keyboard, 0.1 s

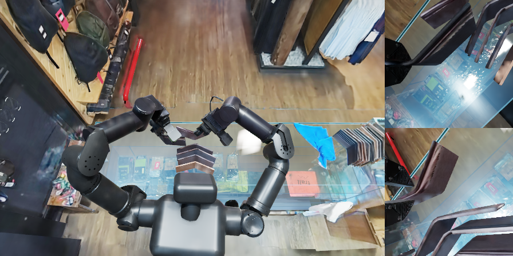R 45 1033 561, -32 90 28, -64 1 -76, 20. L -149 982 523, -10 99 13, -76 1 -65, 5. Camera 1174, 1 87 49, 100 -2 0

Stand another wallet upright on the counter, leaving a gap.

R> a3 f2 s4 k1 q3 x1 L> a4 f3 w3 q2 x5
